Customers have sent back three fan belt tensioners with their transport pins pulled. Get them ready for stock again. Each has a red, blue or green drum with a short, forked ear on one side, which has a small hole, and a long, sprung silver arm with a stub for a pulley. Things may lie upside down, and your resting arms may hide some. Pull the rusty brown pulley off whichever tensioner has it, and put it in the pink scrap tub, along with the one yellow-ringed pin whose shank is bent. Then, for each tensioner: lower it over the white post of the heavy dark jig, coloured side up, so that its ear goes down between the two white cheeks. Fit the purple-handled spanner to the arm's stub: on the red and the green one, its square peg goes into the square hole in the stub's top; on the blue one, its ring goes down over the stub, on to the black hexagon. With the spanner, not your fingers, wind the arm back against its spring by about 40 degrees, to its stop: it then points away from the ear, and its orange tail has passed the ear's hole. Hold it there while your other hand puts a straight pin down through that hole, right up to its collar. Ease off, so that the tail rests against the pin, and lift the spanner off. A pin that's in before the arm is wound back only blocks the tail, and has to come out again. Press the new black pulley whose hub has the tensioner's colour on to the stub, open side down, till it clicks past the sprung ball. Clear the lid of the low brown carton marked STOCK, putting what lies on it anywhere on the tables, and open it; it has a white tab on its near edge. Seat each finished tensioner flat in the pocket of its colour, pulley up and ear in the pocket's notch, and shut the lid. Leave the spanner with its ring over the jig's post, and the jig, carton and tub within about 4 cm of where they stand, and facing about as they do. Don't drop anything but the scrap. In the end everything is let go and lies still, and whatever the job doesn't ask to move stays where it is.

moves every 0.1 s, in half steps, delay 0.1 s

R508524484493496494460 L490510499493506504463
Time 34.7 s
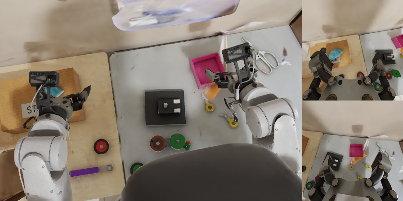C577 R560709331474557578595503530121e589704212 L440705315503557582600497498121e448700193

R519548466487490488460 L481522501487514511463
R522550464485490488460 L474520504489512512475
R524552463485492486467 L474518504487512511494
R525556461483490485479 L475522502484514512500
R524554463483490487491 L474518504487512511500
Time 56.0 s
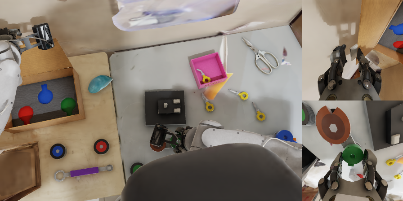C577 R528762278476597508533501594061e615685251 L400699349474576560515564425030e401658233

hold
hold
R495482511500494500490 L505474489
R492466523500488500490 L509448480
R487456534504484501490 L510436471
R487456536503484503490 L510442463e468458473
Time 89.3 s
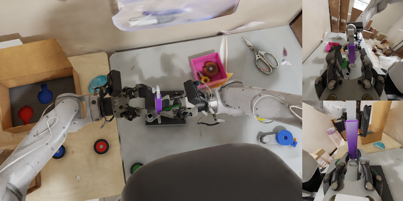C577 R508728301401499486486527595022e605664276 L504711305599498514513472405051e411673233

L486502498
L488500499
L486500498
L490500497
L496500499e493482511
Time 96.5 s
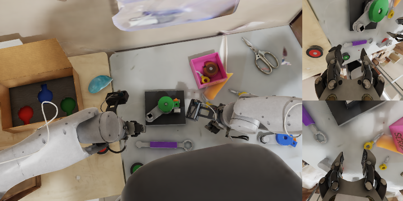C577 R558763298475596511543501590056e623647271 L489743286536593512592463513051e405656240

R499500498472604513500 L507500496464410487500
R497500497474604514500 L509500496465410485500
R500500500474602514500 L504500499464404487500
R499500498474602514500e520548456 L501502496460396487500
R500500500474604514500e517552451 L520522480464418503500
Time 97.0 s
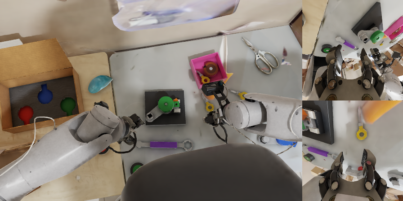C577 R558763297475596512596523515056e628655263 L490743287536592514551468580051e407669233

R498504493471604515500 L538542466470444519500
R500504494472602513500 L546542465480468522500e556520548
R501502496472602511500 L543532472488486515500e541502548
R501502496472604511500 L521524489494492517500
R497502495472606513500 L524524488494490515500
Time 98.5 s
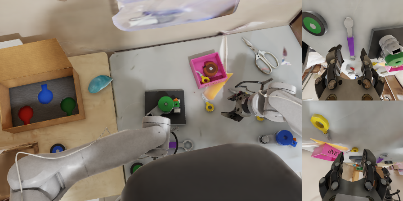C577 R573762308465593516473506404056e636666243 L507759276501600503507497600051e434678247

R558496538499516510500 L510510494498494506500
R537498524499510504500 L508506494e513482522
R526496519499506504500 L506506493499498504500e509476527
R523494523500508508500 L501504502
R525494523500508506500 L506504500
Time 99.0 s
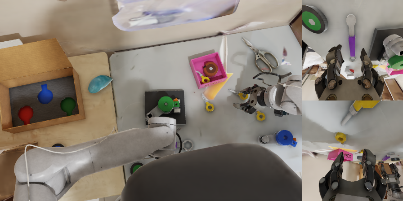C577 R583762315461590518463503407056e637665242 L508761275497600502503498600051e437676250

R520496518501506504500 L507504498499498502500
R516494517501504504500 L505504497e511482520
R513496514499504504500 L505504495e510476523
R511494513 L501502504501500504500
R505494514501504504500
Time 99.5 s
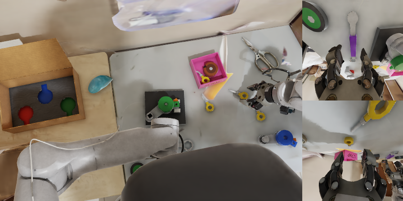C577 R589761318459589519459501409056e637664243 L509762274496600501502499600051e439673253

R505494514501504504500
R505496512 L502502499e506482516
R500496508 Le506482516
R494496507 L499500504
R495496505
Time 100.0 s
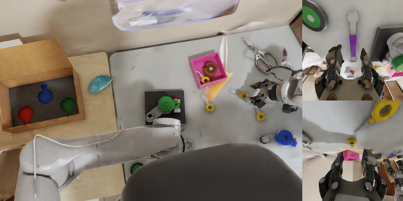C577 R591761320458589520457500410056e637664243 L510762274495600501502499600051e441671256

R495496505
R495496505
R495496505
R495498503
hold
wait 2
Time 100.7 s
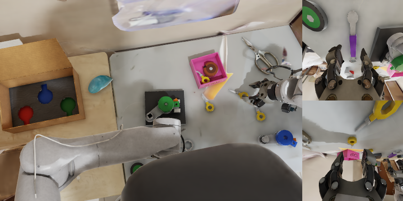C577 R590761320458588520457500410056e636665243 L510762274495600501502499600051e441671256

hold
R497518503499502502500 L501516504
R494536509 L500534508499498502500
R493544504 L498540501
R494540500 L499538496
R497524497 L499522496
R499514498 L499514496
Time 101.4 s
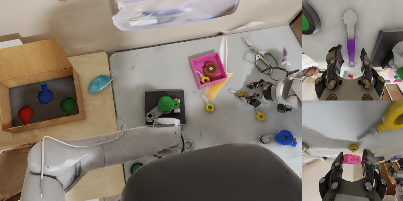C577 R590768322457588521456500410056e633669245 L510769275494600501501499600051e444673255

R499512498 L501512498e507494506
R499510496500502500460 L499508498500500500460e505494505
R499506498500502500460 L498502501500500500460
R499504496498500499460 L499500502500500500461
R499502496498500499472 L498500499500500500478
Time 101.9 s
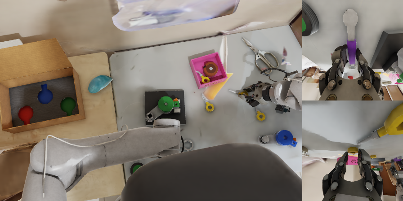C577 R589770322457588521456500410029e632671246 L510771275494600501501499600022e445673255

R501502496500500500472 L498500499500500500478
R501502496500500500472 L498500499500500500478
R501502496
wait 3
R502478499 L500476500
R502454499 L500452500
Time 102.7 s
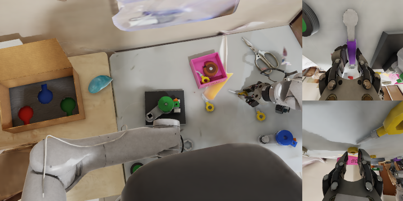C577 R589770321457588521456500410029e632670245 L509771275494600501501499600023e445673255

R501462504 L503462505
R500482506 L503486505
R499494504
R498496506
R498496506
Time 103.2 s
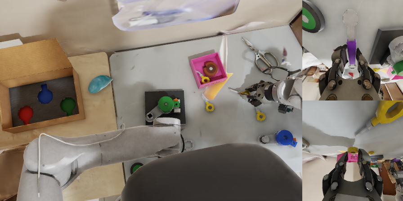C577 R590765321458588521456500410029e635667244 L510765275494600501501499600023e442670257

R498496506
R499498504
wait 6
R476488496505494503490 L488474507500510500490
R453476492513486505490 L476446512498520499490
R448474486513484507490 L472442520500520500490
R451476483513484507490 L472442520500520500490
R448476484515484506490 L471438515500522500490
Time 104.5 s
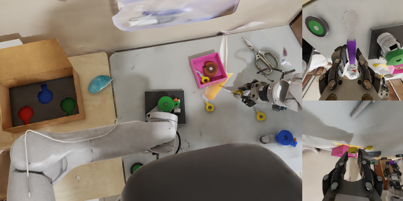C577 R581760320452584524463506407029e636666243 L505756277495600500514500599023e437664259

R449478482513486505490 L473440518502518501490e470438519
R445476481514486508490 L470446519501520498490e471434517
R441474480518484509490 L461450523501526498490
R451480481513486505490 L464462520500518500490
R452480479513486505490 L465476516501518498490
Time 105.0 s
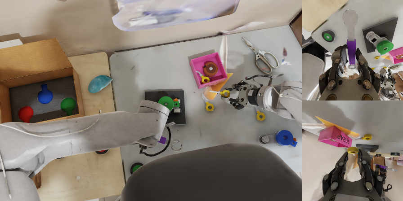C577 R567753318443576530475519405029e637665241 L498742281496600501533500594023e429651262

R442474483519486507490 L460484518499524496490
R451480481513488505490 L462490519499520498490e474468495
R477492486532462488490 L457496522499522498490e473468493
R496500493555436471490 L445500527501530496490
R501500496562430469490 L458502518501558498490
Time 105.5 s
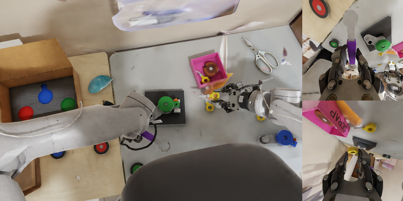C577 R557749315437571533500542409029e638665240 L489738286500600501554499584023e422644261

R501498498562430469490e502498501 L484502504500588500490e519426523
R503502497562430467490e502498501 L494500500501600502490e550394540
R499500498562430469490 L487500503501614504490e564384539
R498502493560428468490 L480500499500626506490e574388534
R501498498562428467490 L472500497499636510490e576398526
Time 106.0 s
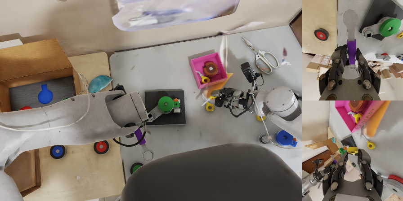C577 R558750315436570533563571469029e638663242 L489739288506600502595494532023e426630264

R502500499562430467490 L466500495501616513490e562424516
R501500496562430469490 L467500500501586513490e543452509
R501500496562430469490 L479500503500558506490
R502500499562430467490 L491500502501550502490
R475486493545456485490 L491502504501544502490
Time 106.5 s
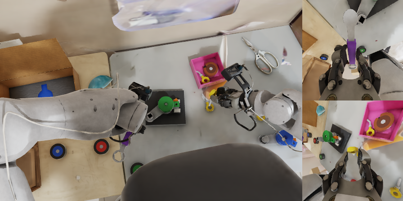C577 R559750316437570532573541555029e638661244 L486739288503600499588497453023e437616267

R445472488526480503490e498510491 L494502500499538502490
R439472482519486507490e496514491 L491502502501532502490
R437472481518486509490 L493500502501532502490
R435470481521486507490 L494500500501536502490e504498501
R437472481519488507490 L493502502501534502490e500502500
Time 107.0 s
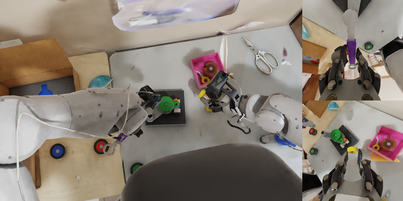C577 R547744315430562536560522577029e637663243 L485738288502600499567498426023e441613268

R439476480517490506490 L498508499500516500490
R446478484515492506490 L498512499
R453480483513492505490 L498512499
R462486486511492505490 L496512499
R471490486507494504490 L496510501
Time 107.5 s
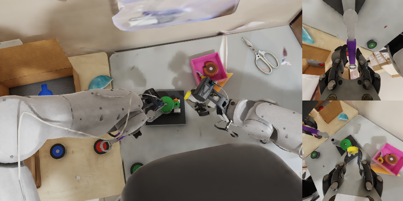C577 R534737313425553540553512584029e636666244 L486740288502600499559498419023e442614268

R476496488506496502490 L496510501
R478502490506496502490 L496510501
R480504491505496503490 L496512499
R484506492 L496512499
R487508493504498501490 L496510499
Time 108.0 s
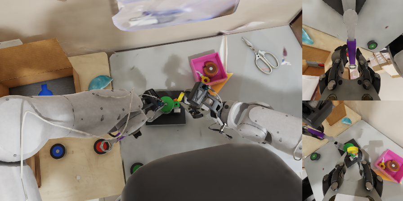C577 R529736311422549540549508587029e634668245 L485742288502600499559498419023e442615268

R486506492 L496510499
R489506493504498501490 L496508501
R493504494 L496506499
R499506496 L496504501
R499504496 L496504499
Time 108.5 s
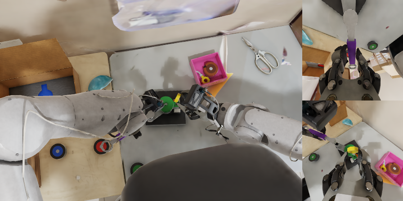C577 R527737311421547541548505588029e633669245 L485743288502600499559498419023e442616269

R499504496 L496504499
R499502496 L496504499
hold
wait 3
L498508501
L494518500
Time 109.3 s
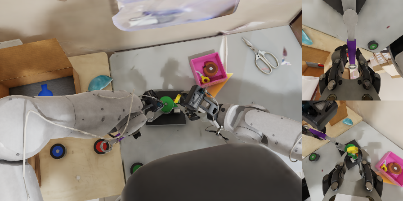C577 R527737310421547540548505587029e633670245 L485743288502600499559498419023e442617269

L496514499
L497512497
L496512499
L495514497
L499508498
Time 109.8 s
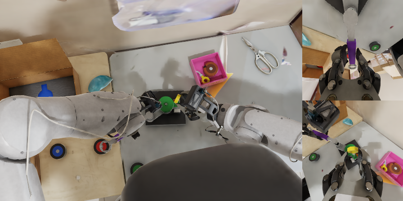C577 R526737310421547540548505588029e633670245 L484747288502600499559499419023e442619269

L501506498
L502508501
L502510501
L502512499
L501508498
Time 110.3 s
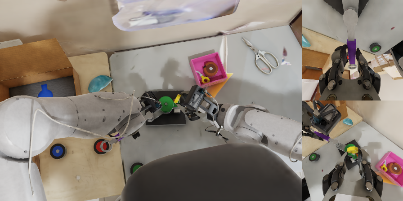C577 R526737310421547540548505588029e633670245 L484749289502600500559499419023e443621270

L499502498
hold
hold
L499508498
L501514498
L490510516498514501490
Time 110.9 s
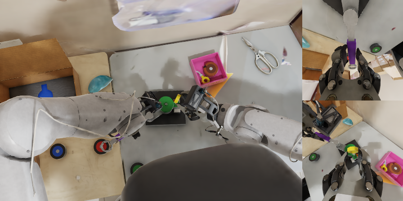C577 R526737310421547540548505588029e633670245 L484750289502600500559499419023e444622270

L479502532498528499490
L476500545502534501490
L477498548502536501490
L481498549502534501490
L485498550502534501490e502512501
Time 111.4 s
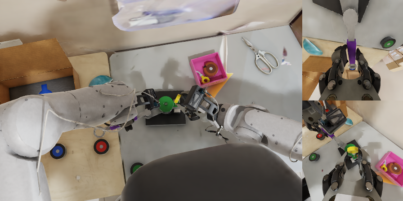C577 R527737310421547540548505588029e633670245 L480751297502600498535497406022e446623270

L488500553502534501490e503518503
L491500551500534500490
L496500548502532501490
L499500543502526501490
L501500535502520501490
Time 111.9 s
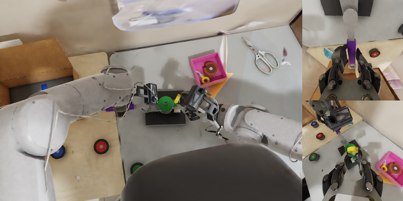C577 R527737310421547540548505588029e633670245 L477751309501600497504497400022e448626271

L501500521502510499490
L503500519502508499490
L503500521502510501490
L505500522502510501490
L505500520502510499490
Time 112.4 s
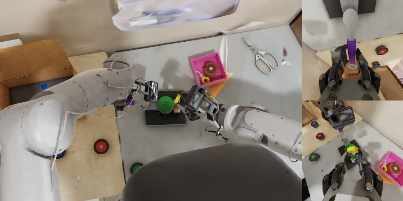C577 R527737310421547540548505588029e633670245 L477751313500600497492497400022e450628271

L505500520502510499490
L505500520502510499490
L504500516502508499490
L503500511
L504498509
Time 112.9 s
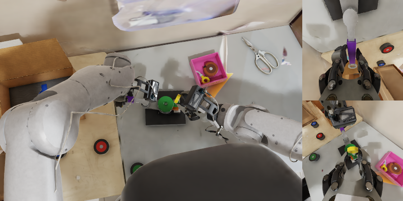C577 R527737310421547540548505588029e633670245 L478751316500600497484497401022e452629271

L504498509
L504498509
L504498509
L504498509
L504498509
L504498509
R502506501 L504498509
R502512501 L504498509
R502514501 L504498509
R499512498 L504498509
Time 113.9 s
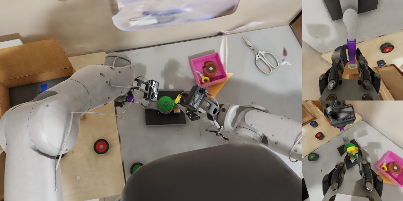C577 R527739310422547541548505587029e633670245 L478751316500600497484497401022e452629271

R501514498 L504498509
R501514498 L504498509
R500514500 L504498509
R498514499 L504498509
R499514498 L504498509
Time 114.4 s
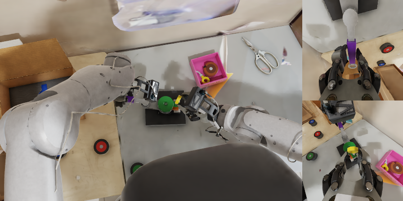C577 R528741310422547541548505587029e632671245 L478751316500600497484497401022e452629271

R497514497 L504498509
R498516499 L504498509
R498514499 L504498509
R500514500 L504498509
R500516500 L504498509
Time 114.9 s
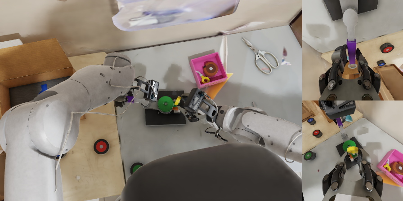C577 R527744310421547541548505587029e631672245 L478751316500600497484497401022e452629271

R498514499 L504498509
R498514499 L504498509
R500516500 L504498509
R500514500 L504498509
R498514499 L504498509
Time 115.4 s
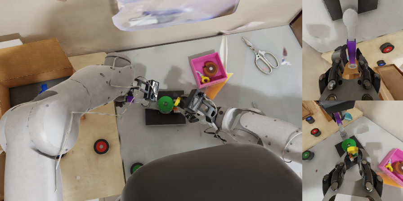C577 R527747310421547541548505588029e630674245 L478751316500600497484497401022e452629271

R498516499 L504498509
R498514499 L504498509
R500508500 L504498509
R500506500 L504498509
R500506500 L504498509
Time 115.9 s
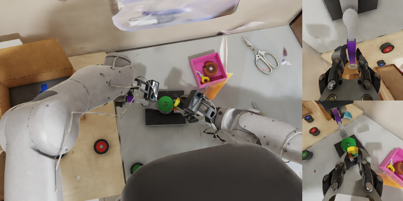C577 R527749310421546541548505588029e629675245 L478751316500600497484497401022e452629271

R501506498 L504498509
R500500500 L504498509
L504498509
L504498509
L504498509
L504498509
R500500500500500500522 L502498499502492501490
R500500500500500500522 L501498490502484501490
